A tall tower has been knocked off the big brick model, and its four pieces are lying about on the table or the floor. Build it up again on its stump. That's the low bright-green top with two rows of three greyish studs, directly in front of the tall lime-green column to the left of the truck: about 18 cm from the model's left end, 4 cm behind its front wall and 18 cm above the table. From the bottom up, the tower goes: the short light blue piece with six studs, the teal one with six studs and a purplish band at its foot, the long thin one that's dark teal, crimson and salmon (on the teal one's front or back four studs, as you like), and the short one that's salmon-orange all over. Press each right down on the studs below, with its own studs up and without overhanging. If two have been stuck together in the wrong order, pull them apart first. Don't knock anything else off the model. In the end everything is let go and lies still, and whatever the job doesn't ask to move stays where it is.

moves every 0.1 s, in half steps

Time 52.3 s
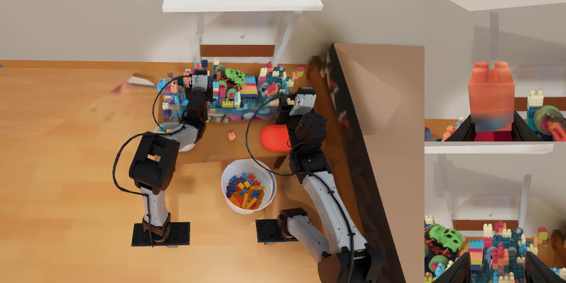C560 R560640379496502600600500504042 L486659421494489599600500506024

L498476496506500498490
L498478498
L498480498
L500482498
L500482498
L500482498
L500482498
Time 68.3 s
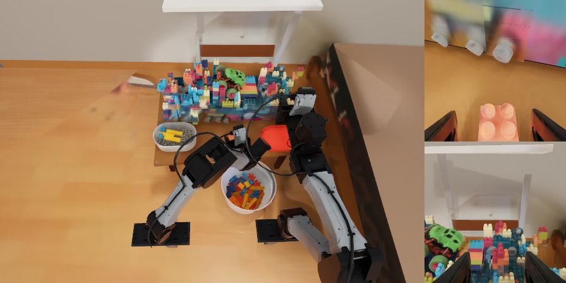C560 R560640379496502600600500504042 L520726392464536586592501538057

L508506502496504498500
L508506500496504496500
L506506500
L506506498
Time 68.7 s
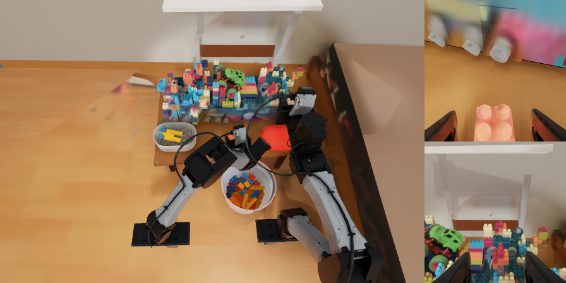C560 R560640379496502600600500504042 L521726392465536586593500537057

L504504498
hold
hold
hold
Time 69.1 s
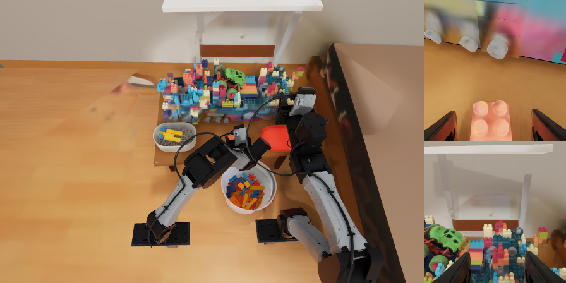C560 R560640379496502600600500504042 L521727392466538586593500536057

hold
hold
L498498500502500500460
L498498500502500500460
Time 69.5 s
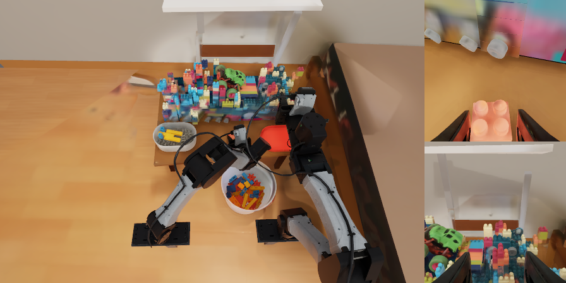C560 R560640379496502600600500504042 L521727392466538586593500536030

L498498500500500500464
L498498498500500500477
L498498498500500500478
L498500498500500500478
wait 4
L502468496
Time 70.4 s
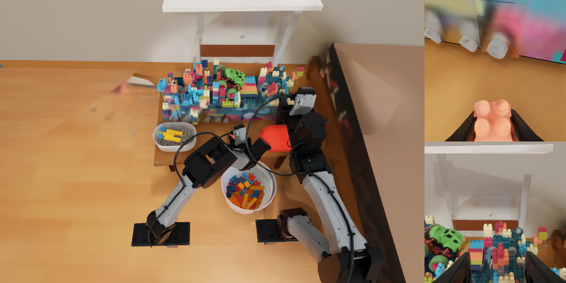C560 R560640379496502600600500504042 L521727392466538586593501536024

L508438494
L503384510500504496490
L500336532503508486490
L495308544503512484490
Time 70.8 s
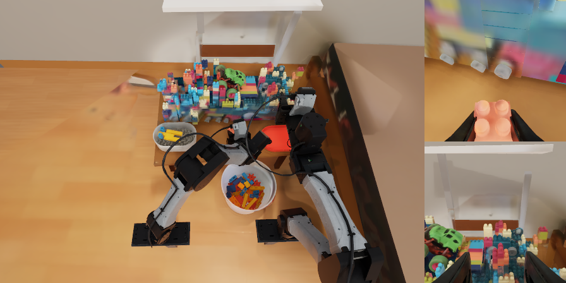C560 R560640379496502600600500504042 L519712392467541585594502535024

L487306551503516486490
L484312543503522488490
L482318533502526492490
L475318521504528494490
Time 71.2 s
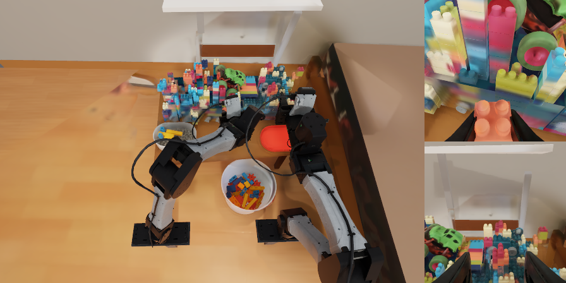C560 R560640379496502600600500504042 L512685398475542587596497529024

L471314516508528494490
L463316514510530495490
L457316515512530497490
L450326535516532501490
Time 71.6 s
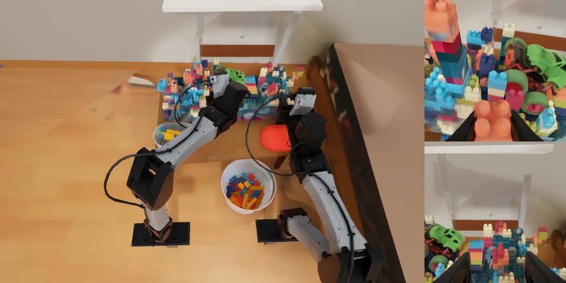C560 R560640379496502600600500504042 L502658401485539591598493519024

L447334551520534505490
L448368571521532509490
L453392581521532513490
L472440572513526513490
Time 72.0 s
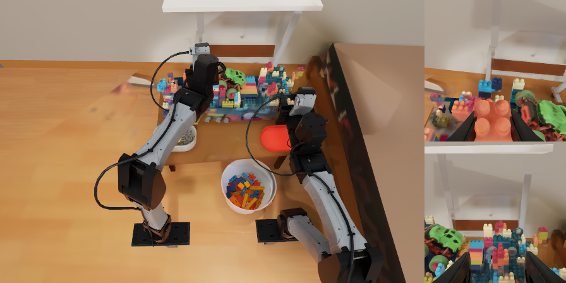C560 R560640379496502600600500504042 L488638412492528596599493511024

L490492563501520514490
L509524544495516510490
L514522531494512506490
L513500519500508502490
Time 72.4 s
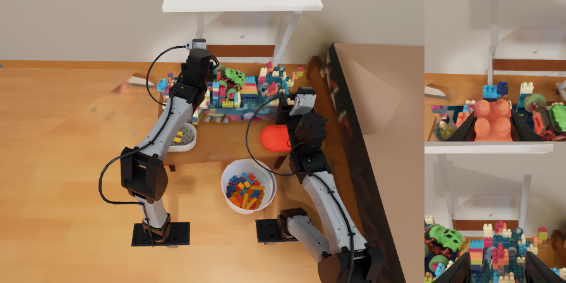C560 R560640379496502600600500504042 L486642418495530595600499506024

L511490513502506500490
L511488511502506500490
L511488511
L511486511
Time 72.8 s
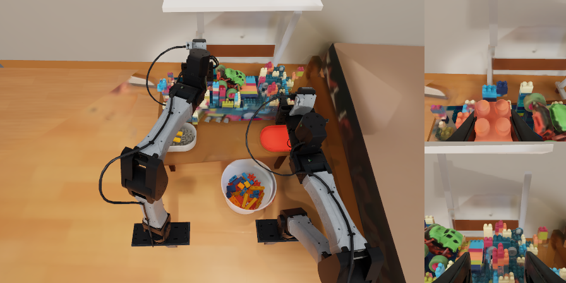C560 R560640379496502600600500504042 L486642418495530595600499505024

L511488511
L508490508
L504496506
hold
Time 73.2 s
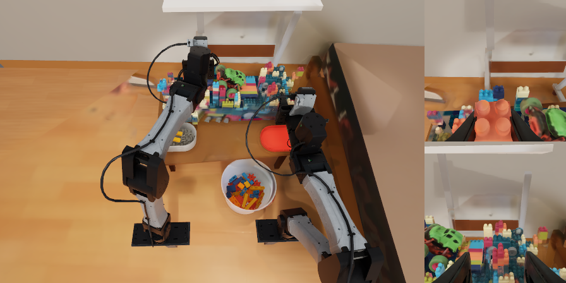C560 R560640379496502600600500504042 L487640419497529596600499503024

hold
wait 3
L496510504498498502490
L492520508
L492522508496498502490
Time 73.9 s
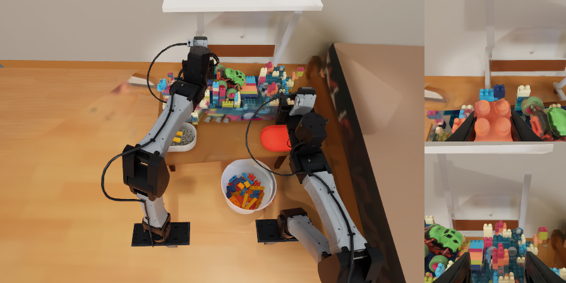C560 R560640379496502600600500504042 L487641420497530595600500504024

L494520504
L498516502
L500512500
L500512500
L500512500
L500512500
L500512500
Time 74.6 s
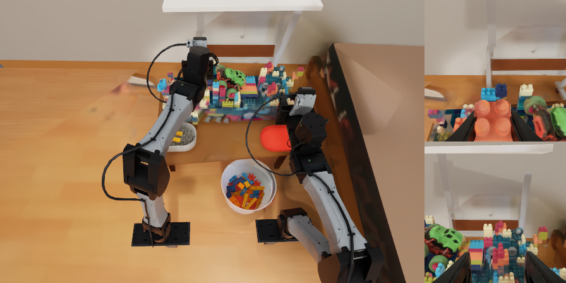C560 R560640379496502600600500504042 L486642421496531595600500504024

L500512500
L500514498
L500514498
L500510498
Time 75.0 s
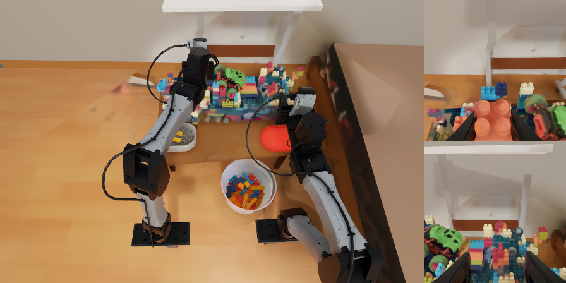C560 R560640379496502600600500504042 L486643421496531595600500504024

hold
hold
hold
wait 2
L500502500
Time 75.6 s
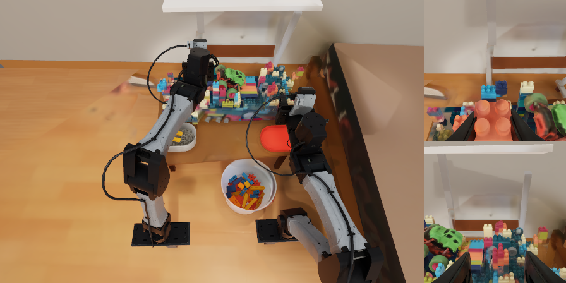C560 R560640379496502600600500504042 L486644421496532595600500504024

L500504500498500500490
L500508500
L500508500496500502490
L500510502
L500512502
L502514504494500500490
L502516504492500500490
L502518504488498499490
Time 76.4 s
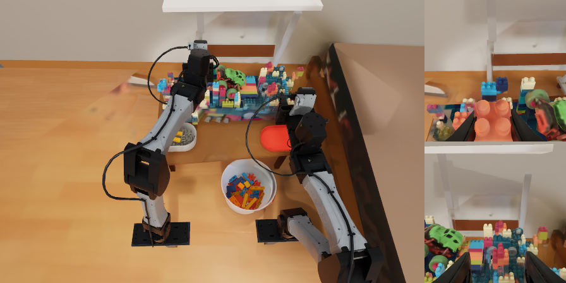C560 R560640379496502600600500504042 L486646420496534594600501504024

L502512504486496497490
L502504506490496497490
L502504508494498496490
L504504506
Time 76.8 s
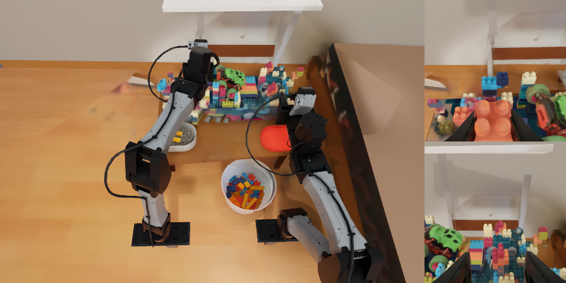C560 R560640379496502600600500504042 L486647421495538592600502504024

L504504504
L502504504
L502504504
L502504504
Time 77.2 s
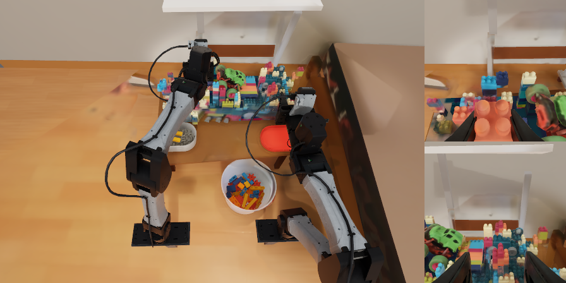C560 R560640379496502600600500504042 L486647421495539592600501505024

L502504502
L500504502
L500504502
L500504502
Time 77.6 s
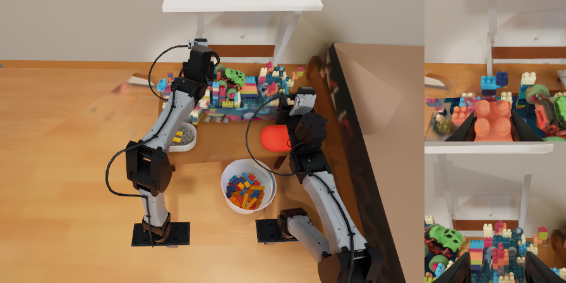C560 R560640379496502600600500504042 L487647421495539592600501505024

hold
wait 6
L500502500500500500520
L500500500500500500520
L500500500500500500516
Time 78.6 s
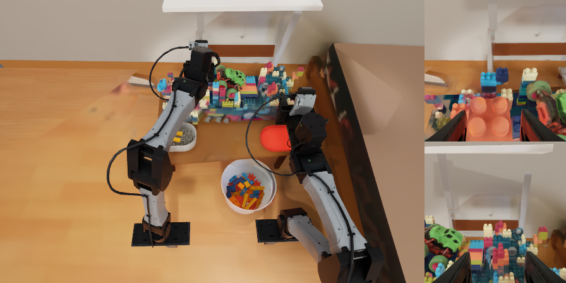C560 R560640379496502600600500504042 L487649422495541591600501505042

L500486498
L502464470506500498500
L507450446506502498500
L477442407506500500500
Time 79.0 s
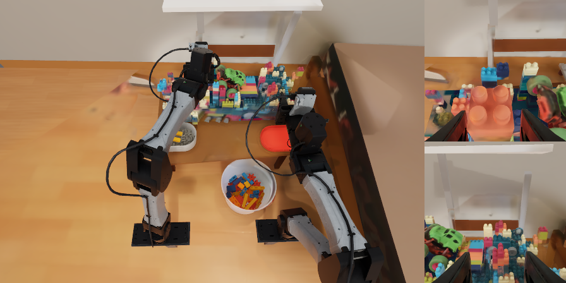C560 R560640379496502600600500504042 L486650419495543590600501505042

L449434381508500498500
L425450380510500497500
L418472393508500500500
L431498418
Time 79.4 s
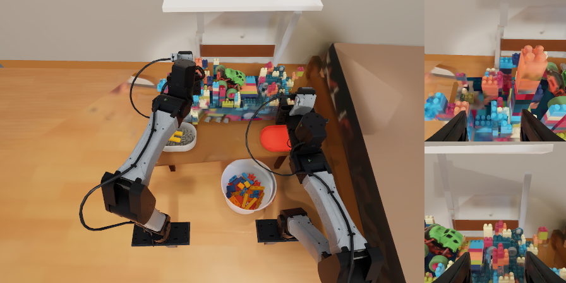C560 R560640379496502600600500504042 L474644400493541591600500507042

L452508437
L475504455504506502500
L484498467504506502500
L493490478506506502500
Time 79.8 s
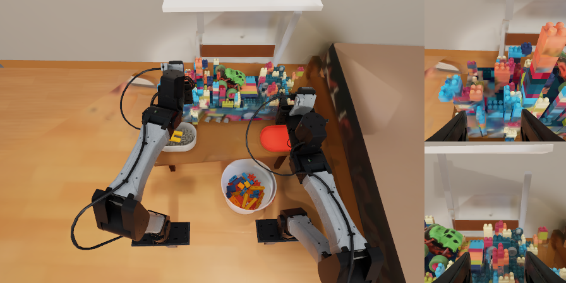C560 R560640379496502600600500504042 L469646394494541591600499507042

L497488486506504504500
L497488490504504504500
L497488490504504504500
L497488490504504502500
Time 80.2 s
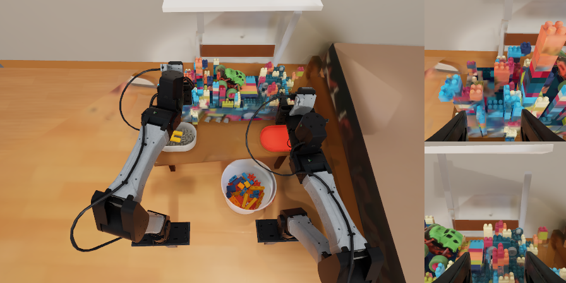C560 R560640379496502600600500504042 L469646394495541591600500506042

L497488490
L497490490
L500492494
hold
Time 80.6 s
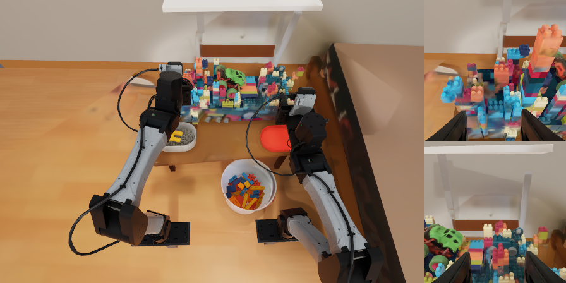C560 R560640379496502600600500504042 L469645393496539592600500505042

hold
hold
hold
hold
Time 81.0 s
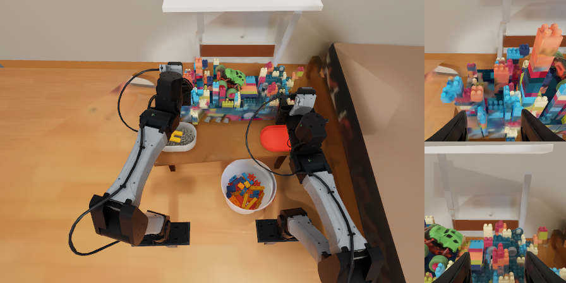C560 R560640379496502600600500504042 L469645393496540592600500504042

hold
hold
hold
hold
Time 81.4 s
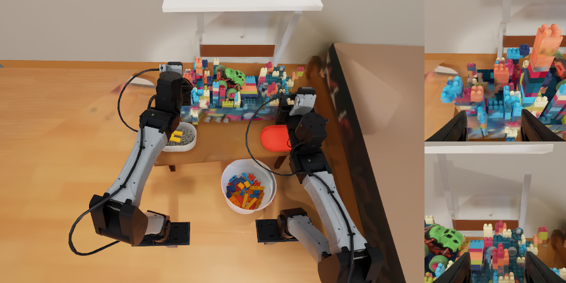C560 R560640379496502600600500504042 L469645393496540592600500504042

hold
hold
hold
hold
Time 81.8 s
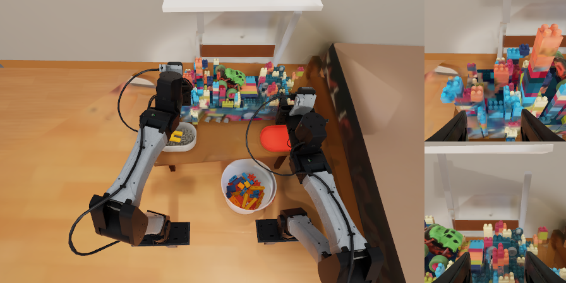C560 R560640379496502600600500504042 L469645393496540592600500504042

done
